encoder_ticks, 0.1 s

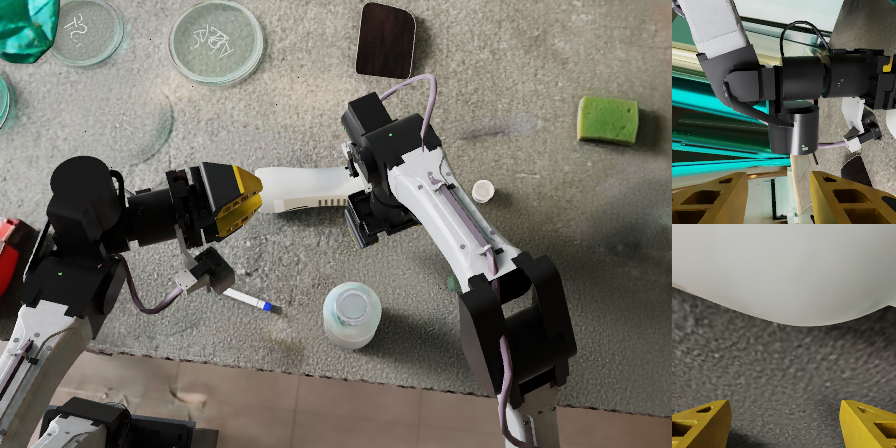R joints 32 126 103 -73 -3 3, 335 -60 52, -11 -1 -99, 49 -87 -5, 55. L joints -7 66 40 10 59 97, 295 106 265, 40 -91 -14, -16 8 -98, 32. Camera 53 -19 1049, 27 3 -96, 12 -99 0
2410,3486,3221,1220,2019,2078,55,1971,2794,2504,2158,2722,3150,32

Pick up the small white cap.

2285,3475,3261,1204,2038,2073,56,1941,2972,2553,2396,2847,3016,33
